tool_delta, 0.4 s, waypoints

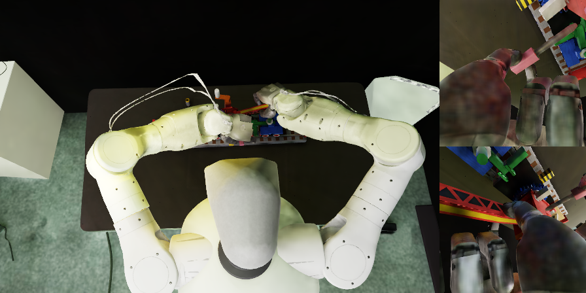R 133 1116 524, -18 98 2, 14 4 -99, 14, tips -28 -86 195, -26 -105 196, -15 -76 99, 4 -80 92, 22 -87 79. L 61 1134 407, 0 99 11, 98 -2 18, 14, tips -31 93 191, -30 114 191, -12 79 97, 5 80 91, 24 86 80. Camera 1301, -1 95 32, 100 1 0

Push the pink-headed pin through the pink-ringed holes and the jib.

R500500501500500500486t500500500m500500500r500500500 L505500501499505498487t500499500i500499500m500500500
